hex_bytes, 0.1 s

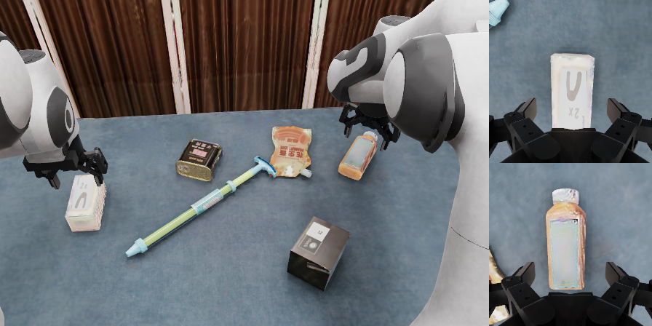R 309 725 750, 2 100 1, 85 -1 -53, 85. L -374 709 594, -2 100 0, -99 -2 -10, 85. Camera 814, 0 73 68, 100 0 0

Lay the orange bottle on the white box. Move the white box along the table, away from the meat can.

8187FA81B8008037F90017F5807818800800800006
